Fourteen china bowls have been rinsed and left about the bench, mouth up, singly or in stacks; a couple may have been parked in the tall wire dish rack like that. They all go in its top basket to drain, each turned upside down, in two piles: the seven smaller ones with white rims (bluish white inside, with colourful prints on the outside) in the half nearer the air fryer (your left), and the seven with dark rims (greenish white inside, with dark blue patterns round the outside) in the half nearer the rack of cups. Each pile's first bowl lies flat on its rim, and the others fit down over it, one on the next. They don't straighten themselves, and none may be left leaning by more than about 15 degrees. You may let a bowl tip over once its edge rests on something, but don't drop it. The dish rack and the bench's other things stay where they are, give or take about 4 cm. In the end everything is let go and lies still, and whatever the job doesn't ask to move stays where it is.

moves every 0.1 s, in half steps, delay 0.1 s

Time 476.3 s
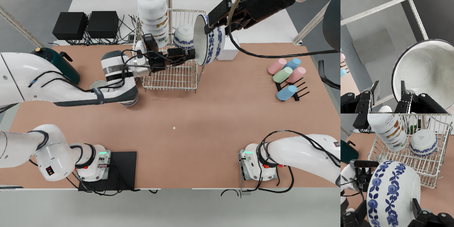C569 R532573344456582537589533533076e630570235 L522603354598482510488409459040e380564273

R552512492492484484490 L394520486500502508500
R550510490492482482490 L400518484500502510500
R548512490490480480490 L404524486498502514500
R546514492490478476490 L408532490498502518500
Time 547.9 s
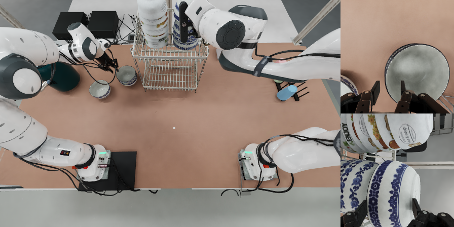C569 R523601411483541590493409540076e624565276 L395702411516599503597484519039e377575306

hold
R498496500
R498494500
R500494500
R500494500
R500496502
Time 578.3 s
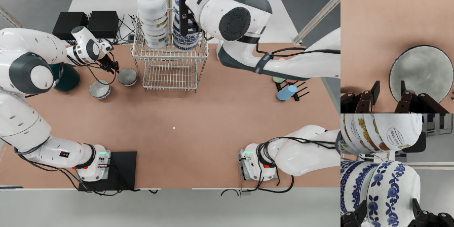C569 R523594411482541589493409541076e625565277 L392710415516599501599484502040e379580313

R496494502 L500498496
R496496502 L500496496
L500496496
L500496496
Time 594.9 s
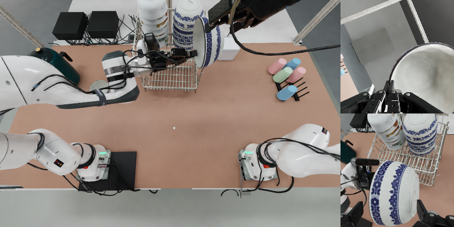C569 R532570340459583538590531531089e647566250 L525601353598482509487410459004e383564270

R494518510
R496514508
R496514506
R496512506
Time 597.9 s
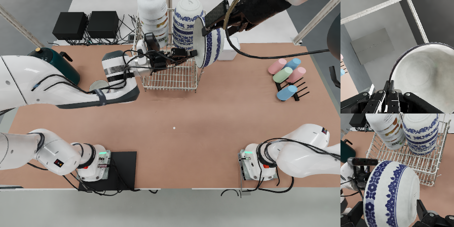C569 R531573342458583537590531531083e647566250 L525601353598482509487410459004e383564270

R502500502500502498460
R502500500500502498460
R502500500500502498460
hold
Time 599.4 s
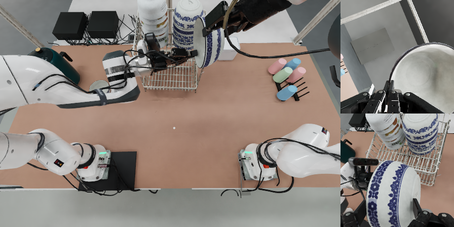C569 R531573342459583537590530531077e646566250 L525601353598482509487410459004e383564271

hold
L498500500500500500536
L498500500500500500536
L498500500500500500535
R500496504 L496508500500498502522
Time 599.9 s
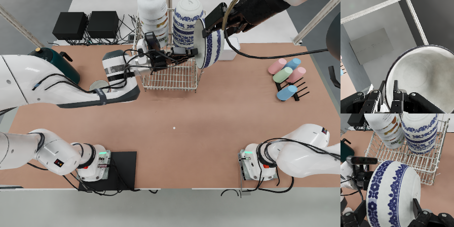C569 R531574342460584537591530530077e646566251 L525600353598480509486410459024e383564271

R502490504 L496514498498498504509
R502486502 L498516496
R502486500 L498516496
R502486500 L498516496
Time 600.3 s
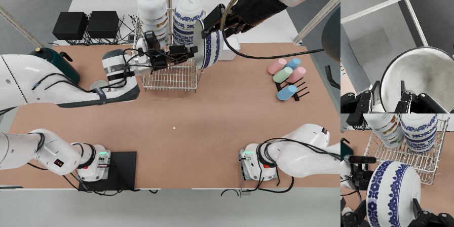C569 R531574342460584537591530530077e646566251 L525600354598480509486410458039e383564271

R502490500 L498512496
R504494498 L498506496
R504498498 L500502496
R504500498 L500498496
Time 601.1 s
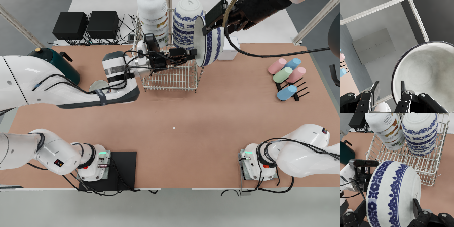C569 R531572342459583538590531530077e646566250 L524603354598483510488409459039e383564270

R558506496494492488490 L402512492500500500500
R570506494492488482490 L392518490498502504500
R568506492490486482490 L396520486498502506500
R564502492488484478490 L398526488498502512500
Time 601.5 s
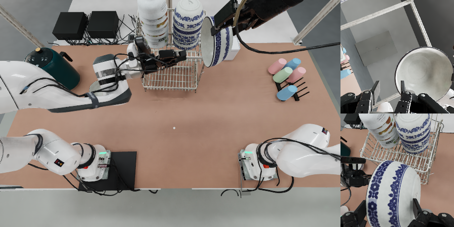C569 R540573343464586535591525531077e648566250 L511606355598484513491408461039e378563264

R560500492488482476490 L400530488496502514500
R560500492486480474490 L400534492496502516500
R542498498490482478490 L422528492496502514500
R534500508490482478490 L422530496496502516500
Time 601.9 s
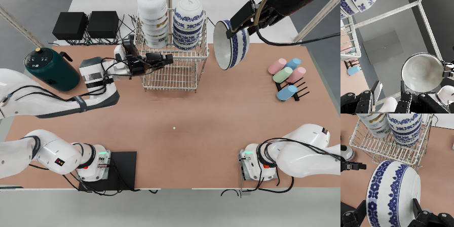C569 R550573340470591529592518536077e648566250 L500611355598490515496407464039e373563258

R528502514490480474490 L422536498494500520500
R530504518490478470490 L412542502492498522500
R520502518490482476490 L426534502494498518500
R516500522492482476490 L422534500494498518500
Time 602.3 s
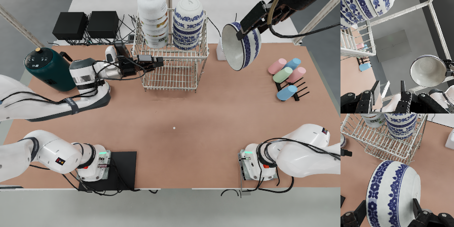C569 R557573340480595524590508543077e646565254 L488617357598500518506405469039e370564252

R516500524492480474490 L420538500494498520500
R520500524492476470490 L412542502492498524500
R512500520492480476490 L426532500494500520500
R508500524494480476490 L424532500494498520500
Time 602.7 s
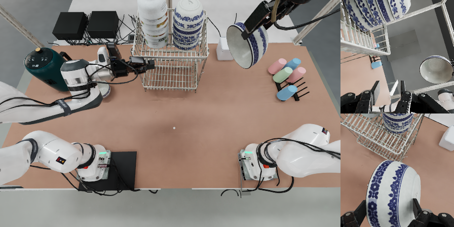C569 R561573342489597520587499550077e642564258 L477624359597511520516405473039e367565248

R506502526494478474490 L422536500492498520500
R510502528496476472490 L412544502492498522500
R502502522496478476490 L426534500494498518500
R496502524496478476490 L424534502494498520500
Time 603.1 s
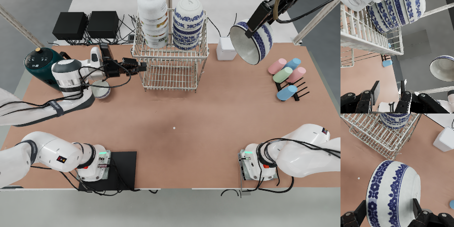C569 R565573346498598519582490556077e637564263 L467630361595520522525406478039e366566245

R494502524498476474490 L422536500492498522500
R494502526498474472490 L414542502490498524500
R490502522498478476490 L426532500492498518500
R486502524500476478490 L424534502492498518500
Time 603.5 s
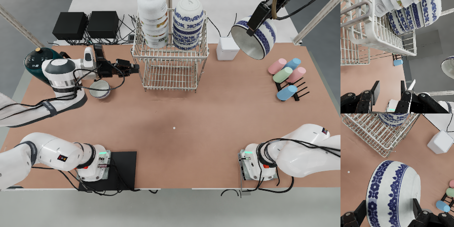C569 R566573349506598520576482563077e633564266 L458635362593529524534407483039e366566242

R484504528502474478490 L422538500492498520500
R484504530504472476490 L414544502490498524500
R484504522502478480490 L428534500492498520500
R480504526504476480490 L426536500492498520500
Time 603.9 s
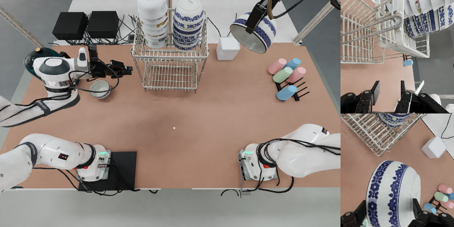C569 R566573353514596525566473570077e630564269 L445642365588540525543411489039e366567241

R478504530506474480490 L424538498492498520500
R476504536510470480490 L414544500490498524500
R476506532508476484490 L426536500492498520500
R472508536510474486490 L426536500492498520500
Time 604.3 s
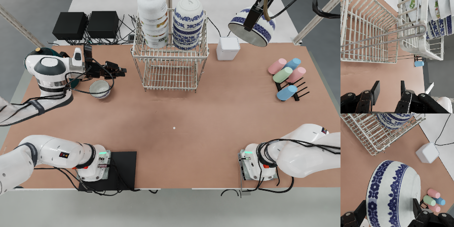C569 R565572358518593531557465574077e628564270 L435648367583549526552415494039e367567241

R470510538512472484490 L424540500490498520500
R468512544514470484490 L414548502488498524500
R470516534512474486490 L428540500490498520500
R468518536512474486490 L426544504488498520500
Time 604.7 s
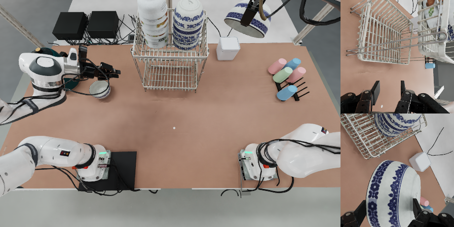C569 R562572364518590539547457577077e627564271 L424653368578557526559420499039e368567240

R466516538514472486490 L424550504488498522500
R464516544516470484490 L414556508486498524500
R470516534514474486490 L426550508488498520500
R468516534514474488490 L424552512486498520500
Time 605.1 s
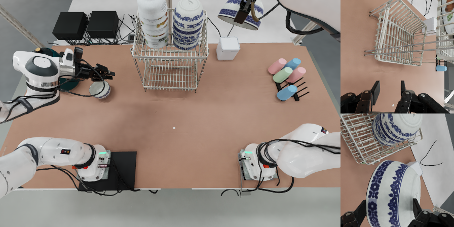C569 R557572370517586548537449578077e627564270 L414658368572565526566425505039e370566241

R466514536516472488490 L420554514486498522500
R462512542518470488490 L412558518484498526500
R472514530514474488490 L426548518486500522500
R470514532514474488490 L424548520486500520500
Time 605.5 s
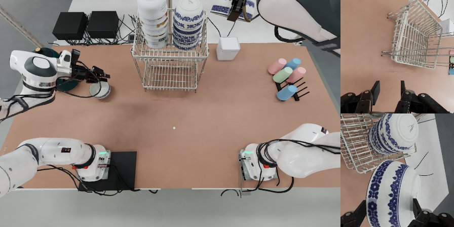C569 R552573376514582556528442577077e627564270 L405664369565572525572431510039e371566244

R468514536516472488490 L420550520484498522500
R462512544518470490490 L410556522484498524500
R470514536516476490490 L424548518486498520500
R468514540516476492490 L422548518486500520500
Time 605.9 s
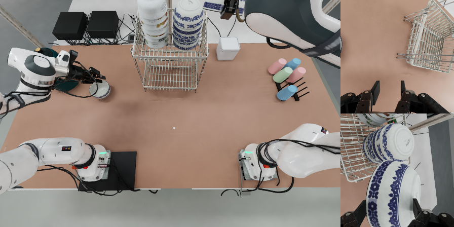C569 R547573383509576564517435574077e628564270 L395670371557578524577439515039e372565249

R464514544516474492490 L418552518484498522500
R456514550518470492490 L408556520482498524500
R464514542514476492490 L422548518484498520500
R460516546516476492490 L420550518484498520500
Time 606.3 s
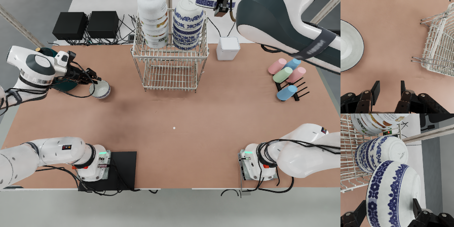C569 R541573390502570571509429570077e628564271 L384676373549584522582447520039e372564255

R454514550518474494490 L416554518484498522500
R444514560520470494490 L406558518484498526500
R452518552514476494490 L422550516486500520500
R454524552516480494490 L422550516484500520500
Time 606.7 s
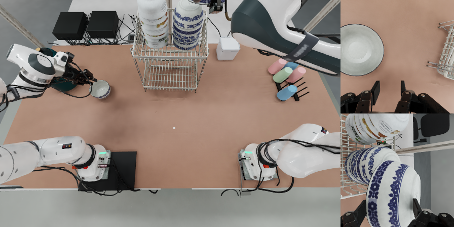C569 R535573396494564577501423564077e628564271 L373682375540589519586456526039e372563261

R452528554518480494490 L418554516484498522500
R446532558520478496490 L406558518482498524500
R456532546516482496490 L422550516484498520500
R464540542516486498490 L422556516484498520500
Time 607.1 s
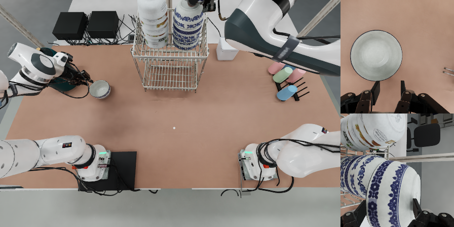C569 R528576404485555582494417555077e627565274 L361689377530594515589466531039e371563269

R468544538520490498490 L420562516484498520500
R470546536520492500490 L418566516484498522500
R476542524514494502490 L438554512486500516500
R482542518510496502490 L448556510486502514500
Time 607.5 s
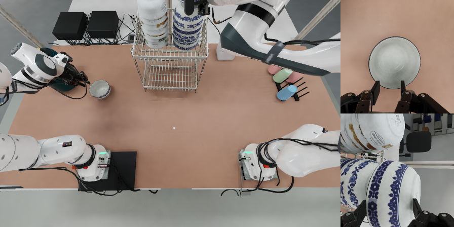C569 R525579409482548586491412547077e626565275 L353694379523597512590474534039e369564276

R488536514510498502490 L458554508488502512500
R490532512510500504490 L460552506490502510500
R490532510508500504490 L462550504490502510500
R492530508506500504490 L466542502490504508500
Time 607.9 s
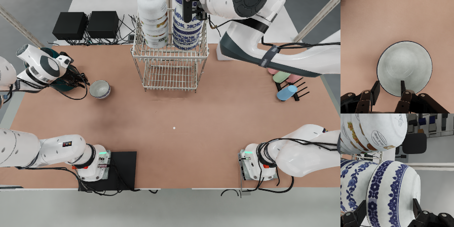C569 R524583410481543588492410542077e626565276 L349701380518598510591479536039e367565282

R492522506 L472538502492504506500
R492516506 L478534502492504506500
R492512504 L480534500492504506500
R492510504 L482536500492504504500
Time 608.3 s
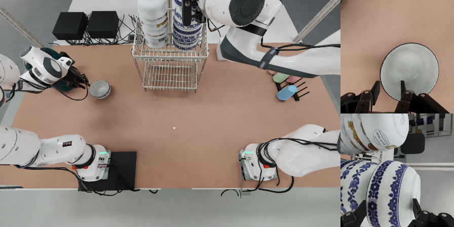C569 R524585411481542589492409541077e626565276 L347704380517598509591481537039e367566285

R492510504 L484536500494504504500
R494510504 L486534500494504504500
R494508504 L486528500494504504500
R496506504 L488522498494506502500
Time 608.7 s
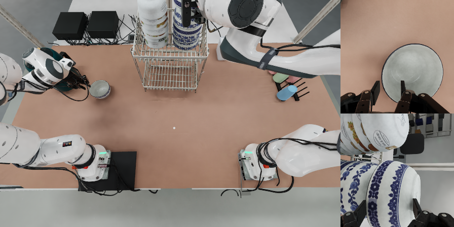C569 R523586411481541589493409541077e625565276 L346707380516598509591482537039e366567287

L490518500494506502500
L490516500494506502500
L490514500494506502500
R500496500 L490516500494506502500
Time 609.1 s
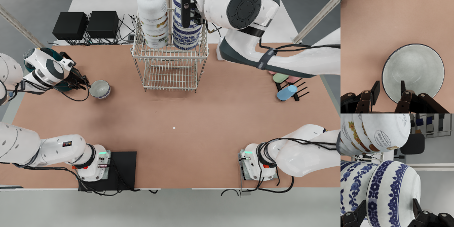C569 R523587411480541589493409541077e625565276 L346707381516598509591482537039e366567289

R500496500 L490514498494506502500
R500496500 L492512498496504502500
R500496500 L494506496
R498496500 L498500496
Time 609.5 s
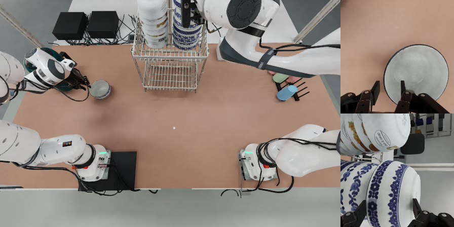C569 R523587411480541589493409541077e625565276 L345710381515599506592484536039e365568290

R498496498 L500496496
R498496498 L502494496
L504494496
L504494496
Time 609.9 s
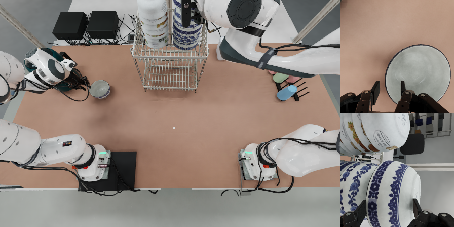C569 R523586411480541589493409540077e625565276 L345710381515599506592484536039e365568291

L502494496
L502494496
L502494496
L502494496
L502494496
L502496496
L502498496
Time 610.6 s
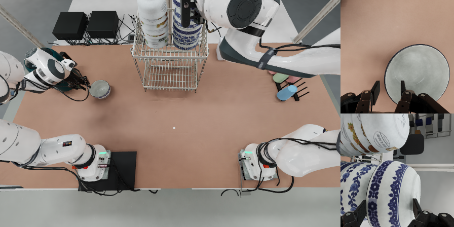C569 R523586411480541589493409540077e625565276 L345709381515599506592484536039e365568291

L500500496
L500502496
L500502496
hold
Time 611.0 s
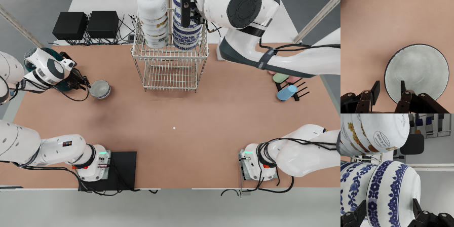C569 R523586411480541589493409540077e625565276 L345709380515599506592483536039e365568290

hold
hold
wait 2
R502506500504500500490 L496512500
R502512500506500500490 L492522500
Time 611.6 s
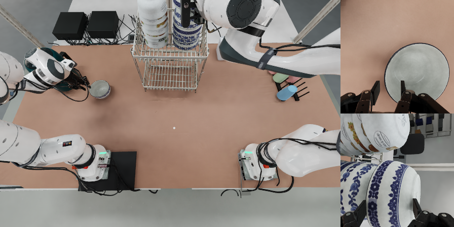C569 R523586411481541589492409540077e625565276 L345709380515599506592483536039e365568290

R502522498508500500490 L490538500
R502532496508498502490 L488550504
R500532494 L490548506
R498536492 L492552510
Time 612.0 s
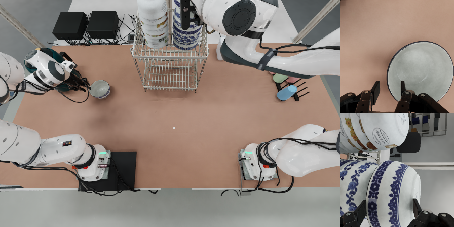C569 R523587412482537591492407536077e625565276 L344711378515599506592484536039e365568291

R500534492502496502490 L496552514
R502530494 L498546516
R502532494 L500540516
R502532494 L502536518
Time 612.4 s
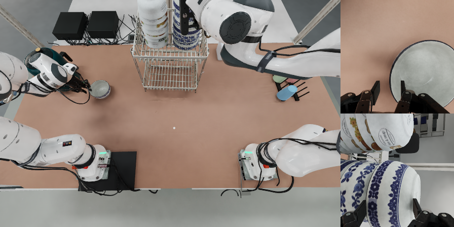C569 R523591411482535592492406534077e625565276 L344716378514599505592485536039e364569294

R504530494 L502532518
R504530494 L502526518
R504530494 L500524518
R504526496 L500520518
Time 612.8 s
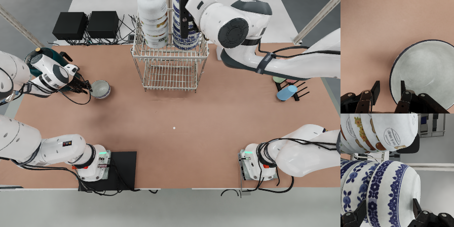C569 R523593411481535592492406534077e625565276 L344718378514599505592485536039e364570295

R504524496 L500520518
R504522496 L500520518
R504518496 L500520518
R504516496 L500518516
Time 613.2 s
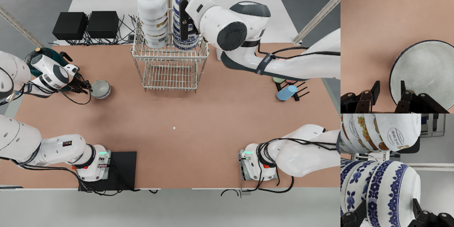C569 R523595411481535592492406534077e625565276 L344718378515599506592484536039e364570296

R504514496 L500514516
R504512496 L500508512
R504512496 L500502508
R504506496 L500498504
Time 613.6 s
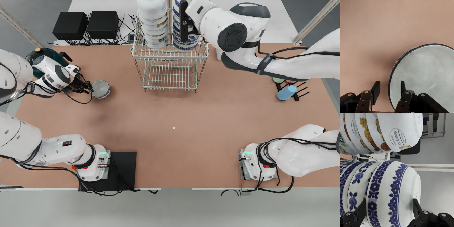C569 R523596411480535592492406534077e625565277 L344721380515599506592484536039e363571299

R504502496 L500494500
R502498494 L502494498
R502496494 L502496496
R502494494 L502496496
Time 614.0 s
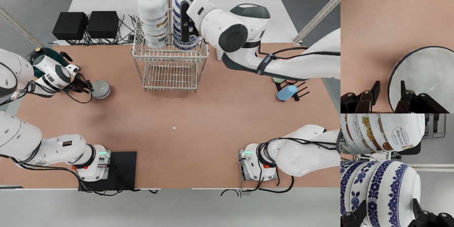C569 R523597411480535591493406535077e625565277 L344721381515599506592484536039e363572299

R504496496 L502496496
R506496498 L502496496
R504498498 L502496496
R504500500 L502496496
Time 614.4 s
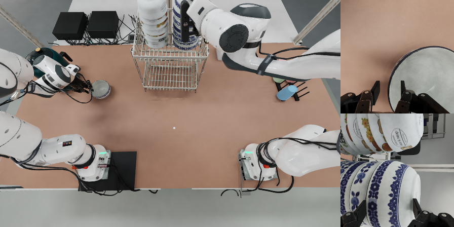C569 R523597410480535591493406534077e626565276 L344721381515599506592484536039e363571299

L502496496
L502496496
L502496496
L502496496
L502496496
L502496494
L502498494
L502498494
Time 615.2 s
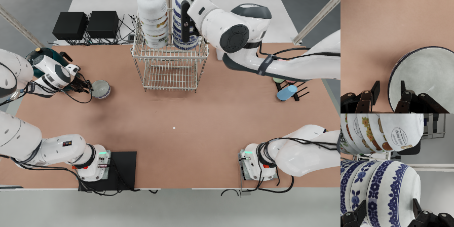C569 R523597410480535591493406534077e626565276 L344720381515599507592484536039e363571299

L502500496
hold
hold
hold
